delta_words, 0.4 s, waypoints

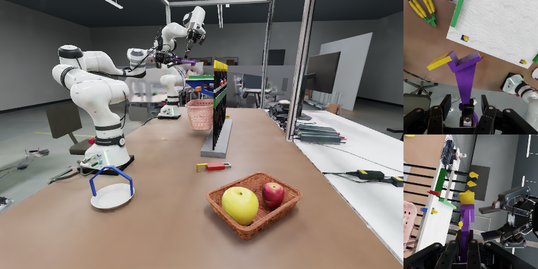R -163 -79 1466, 99 11 10, 9 -97 21, 13. L -113 -109 1487, -32 91 -28, 23 -21 -95, 54. Camera 454, 0 32 95, 100 0 0

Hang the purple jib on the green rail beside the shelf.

R down 1 near 2 tipaway 0 close 13 L right 18 up 41 away 12 tipaway 1 cw 1 open 1
